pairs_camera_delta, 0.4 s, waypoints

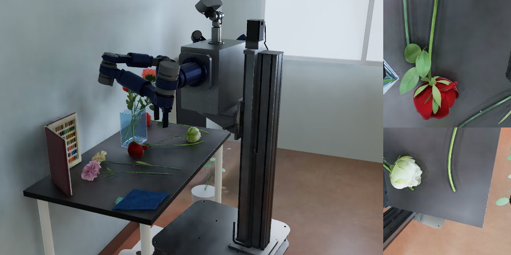R 8 -217 2377, -8 100 2, 34 1 94, 85. L -148 -30 2049, -2 90 44, 50 40 -77, 85. Base. Camera 844, 0 -94 -34

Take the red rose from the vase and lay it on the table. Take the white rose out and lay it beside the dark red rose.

R: position x=+0 y=+0 z=+0 grip=+1 | L: position x=-65 y=-6 z=-114 rotation rx=-0.3 ry=+0.1 rz=-0.4 grip=+1 | base forward=+0 left=+0 turn_left=+0.0
